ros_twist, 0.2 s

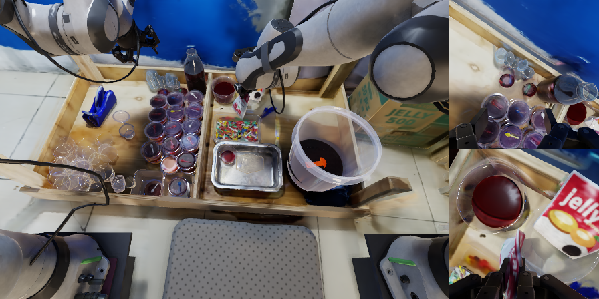R 625 -30 89, 13 22 -97, 42 -90 -14, 15. L 625 313 281, 34 -10 -93, 43 -87 25, 73. Camera 7 51 830, 45 0 -90, 0 -100 0

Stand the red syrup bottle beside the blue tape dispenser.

right_twist: {linear: {x: 0.003, y: 0.013, z: 0.112}, angular: {x: 0.01, y: 0.01, z: 0.02}}
right_gripper: {position: 0.000}
left_twist: {linear: {x: 0.034, y: -0.076, z: -0.001}, angular: {x: 0.14, y: -0.04, z: -0.39}}
left_gripper: {position: 0.073}
